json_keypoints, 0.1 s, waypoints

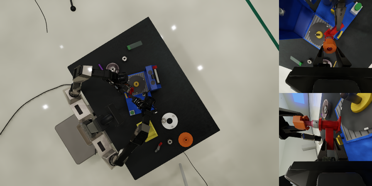R 346 61 111, -26 90 -36, 26 -30 -92, 22. L 354 134 186, 23 -37 -90, -95 -28 -12, 38. Camera 382 -31 1459, 3 5 -100, 85 -52 0
{"right": {"points": [377.4, -46.7, 154.6, 341.0, 67.0, 130.4, 351.8, 54.5, 91.8]}, "left": {"points": [327.0, 178.8, 293.5, 326.6, 125.7, 182.1, 381.7, 142.2, 189.1]}}

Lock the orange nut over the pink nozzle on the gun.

{"right": {"points": [378.3, -46.4, 155.2, 344.6, 64.0, 121.1, 349.8, 58.1, 102.7]}, "left": {"points": [331.2, 171.7, 276.7, 347.0, 125.6, 166.5, 366.1, 131.2, 168.8]}}
